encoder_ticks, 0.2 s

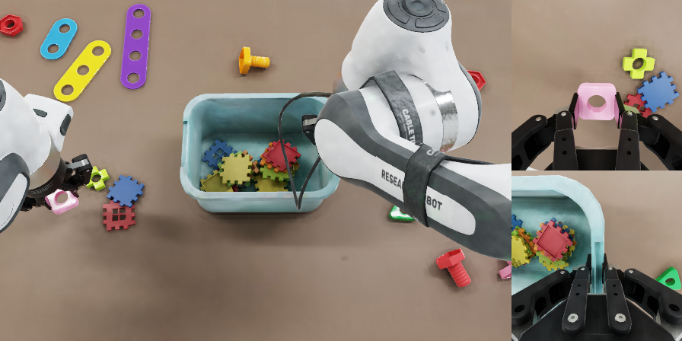R joints 15 9 12 -117 5 129 22, 507 -110 100, -1 12 -99, 6 -99 -12, 14. L joints -8 -17 -10 -151 3 134 -47, 403 331 71, 3 9 -100, 52 -85 -6, 42. Camera 150 0 856, 38 2 -93, 6 -100 1
2223,2146,2190,712,2108,3511,2300,14,1962,1851,1937,330,2085,3577,1512,42

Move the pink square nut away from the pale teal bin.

2223,2146,2190,712,2108,3511,2300,0,1956,1835,1965,308,2050,3602,1563,22
